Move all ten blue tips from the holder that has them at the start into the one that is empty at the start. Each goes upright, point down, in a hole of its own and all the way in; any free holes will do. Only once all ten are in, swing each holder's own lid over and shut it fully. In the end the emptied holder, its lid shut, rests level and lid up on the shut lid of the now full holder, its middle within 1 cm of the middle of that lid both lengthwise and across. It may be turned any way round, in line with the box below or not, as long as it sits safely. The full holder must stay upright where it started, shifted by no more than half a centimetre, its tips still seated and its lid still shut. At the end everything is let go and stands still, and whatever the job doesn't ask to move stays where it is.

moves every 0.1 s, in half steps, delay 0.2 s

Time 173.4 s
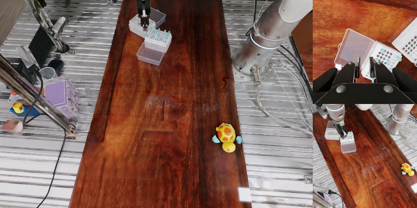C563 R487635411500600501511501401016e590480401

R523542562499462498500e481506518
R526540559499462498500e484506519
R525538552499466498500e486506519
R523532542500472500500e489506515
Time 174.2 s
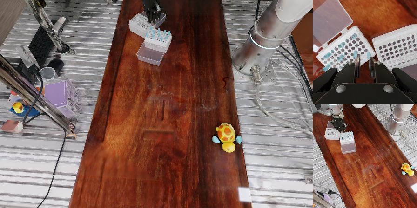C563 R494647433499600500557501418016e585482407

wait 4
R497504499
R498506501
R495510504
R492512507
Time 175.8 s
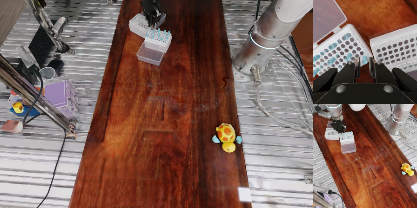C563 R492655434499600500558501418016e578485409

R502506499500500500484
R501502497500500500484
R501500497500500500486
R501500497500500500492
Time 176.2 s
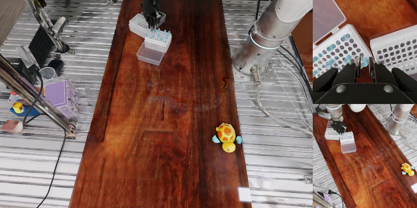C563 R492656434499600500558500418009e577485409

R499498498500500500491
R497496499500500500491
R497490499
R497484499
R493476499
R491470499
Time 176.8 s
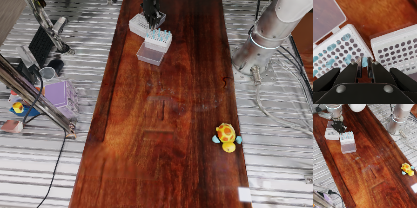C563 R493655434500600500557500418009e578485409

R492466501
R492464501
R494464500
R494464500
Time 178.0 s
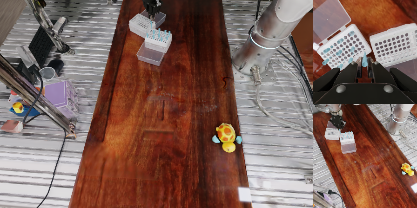C563 R493642434499600500558500418009e588481406

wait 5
R496500501500498500491e496502501
R490500508500490500491e491502504
R483500517502482499491e484506509
R478500526501474497491e477508513
R470500533499466498491e473510519
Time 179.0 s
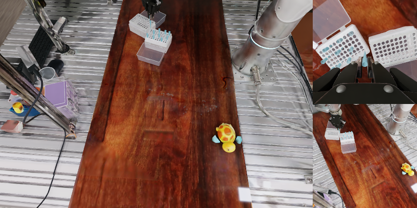C563 R491641435499600500563501423009e587482407

R462498539500462500491e470512523
R458498547501460502491e469514525
R459500549500456500491e468516528
R461502552500456500491e467518530
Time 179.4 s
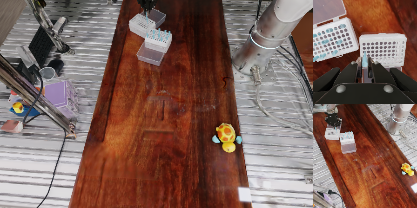C563 R485641443500600500583500444009e582484411

R458502556498456501491e468518532
R461502554498458501492e471518531
R465502553501464502492e473518530
R469500547501468502491e481516527
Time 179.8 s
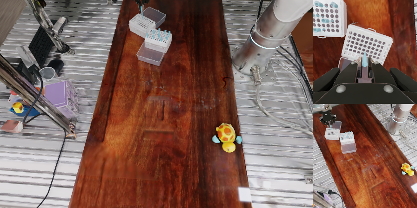C563 R480641452500600500596500472009e577487416

R476502538500472500491e482514525
R482502531500480500492e486512519
R488502518500488500491e490508513
R495502509e496504506
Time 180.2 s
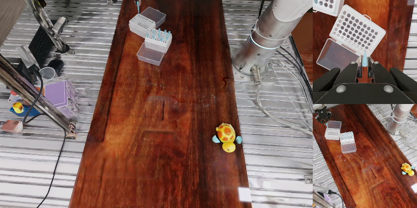C563 R475641461500600500600500496009e574489421

R498504501
hold
hold
hold
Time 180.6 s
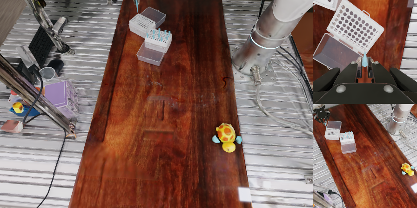C563 R474641462500600500600500498009e573490422

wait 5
R499506503
R500512504
R501516504
R503516503
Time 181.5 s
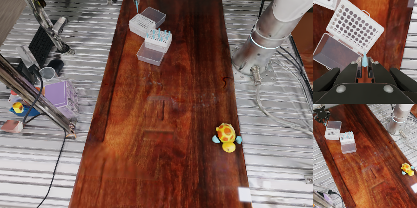C563 R474642462500600500600500498009e572491422

R505516502
R505518502
R504520500
R504522500
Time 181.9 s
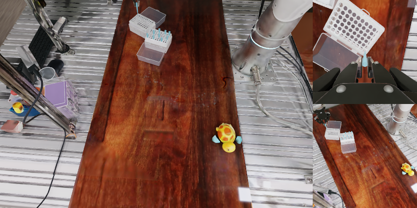C563 R474645463500600500600500498009e571491423

R506524498
R506526500
R506526500
R504526500
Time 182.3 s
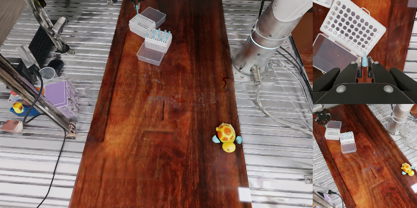C563 R474649463499600500600501498009e569493424

R504516499
R504516499
R502516499
R503514501
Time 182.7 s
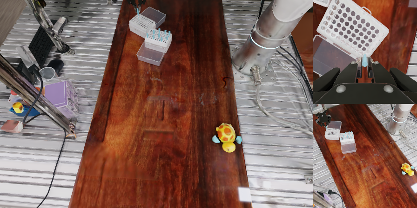C563 R474652463499600500600501498009e567494424

R504514500
R501512502
R502508499500500500514
R503504501500500500508
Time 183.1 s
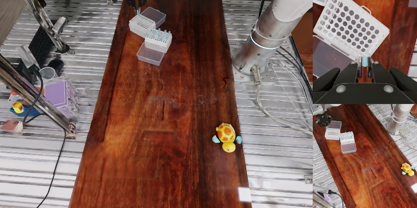C563 R474655463500600500600500498009e566494425

R501500502500500500508
R499500503
R499488503
R497476503
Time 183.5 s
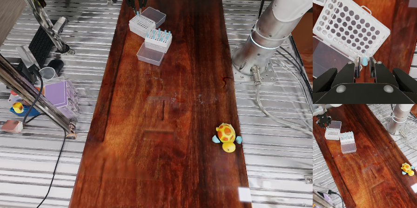C563 R474655462500600500600500498017e566495425

R496468501
R496464501
R499478503
R499488503
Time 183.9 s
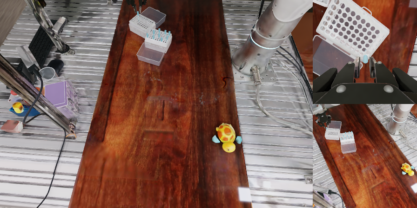C563 R474652462500600500600500498017e568494424

R501496502
hold
hold
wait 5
R502498473e505494491
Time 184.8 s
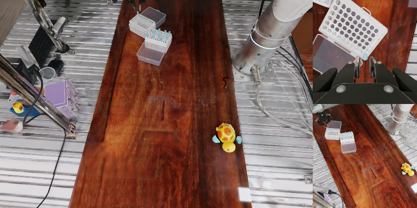C563 R474650463500600500600500498017e569492423

R515498408500494500500e520480468
R536498332498484501500e540464443
R565502291499480498500e557458432
R586508311500482496500e560462439
R577512374500484496500e546474460
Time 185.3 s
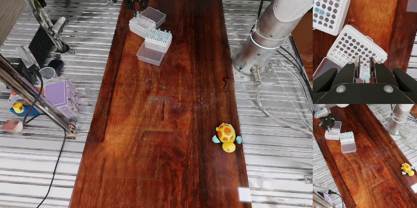C563 R478648438498600500600502503017e574488416

R546510447501492497500e523488482
R520506490
R504502500
hold
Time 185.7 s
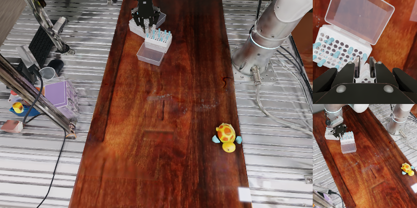C563 R488650422500600500600500510017e581484410

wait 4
R500506500
R502512499
R506522498
R508530499
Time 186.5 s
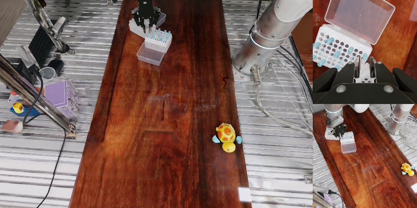C563 R487650422499600500600501510017e580484410

R506530500
R504526500
R502518499
R502514499
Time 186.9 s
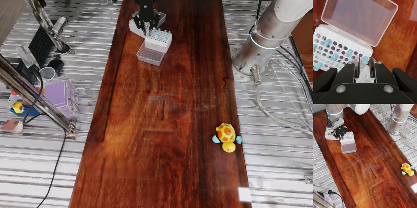C563 R488654422499600500600501510017e578485411

R504508499499500498483
R506504498499500498483
R504502499500500500485
R500502500498500501491
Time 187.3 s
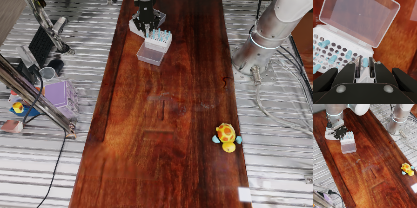C563 R488656422500600500600500510009e576486411

R500500500500500500491
R497496499500502500491
R497490499
R496484500
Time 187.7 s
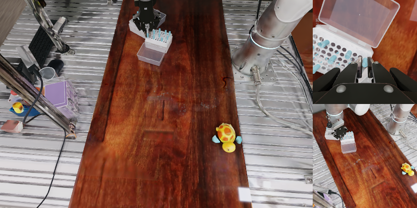C563 R488656422500600500600500509009e577486411

R493478499
R494474500
R494468500
R494466500
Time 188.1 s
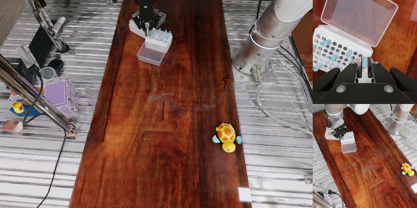C563 R488654422500600500600500509009e578485411

R491466499
R494466500
R496466500
R496466500
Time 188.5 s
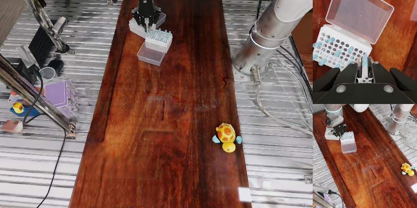C563 R488647422500600500600500509009e583483409

R496472500
R498478501
R500488500
R499494498
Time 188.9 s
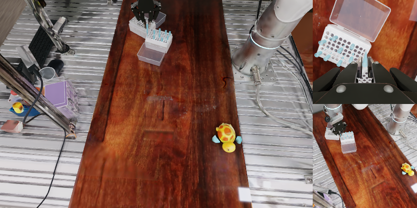C563 R488642422500600500600500509009e586482408

hold
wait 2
R492498507499506498491e493502503
R474496526497520499491e478508509
R445496552498540501491e457514517
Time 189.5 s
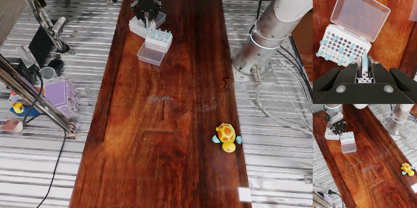C563 R488642422500600500600500509009e586482408

R428498578498556501491e442522523
R418498596501562502491e433528527
R418498606501564502491e431532528
R428500604503558501491e437532525
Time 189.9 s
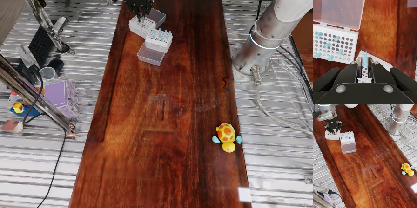C563 R478641434500600499596500471009e578486412

R441500590503548501491e446528522
R462500561503528501491e465520514
R478498526500512500491e483510507
R491500506
